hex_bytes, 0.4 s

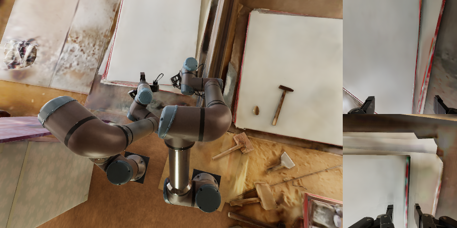R -60 1092 435, -25 97 3, -12 0 -99, 35. L -307 980 411, -31 76 57, -10 57 -82, 88. Camera 1136, -11 98 19, 99 11 0

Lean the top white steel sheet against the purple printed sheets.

80B80581D8008008009A6800800800800800800000
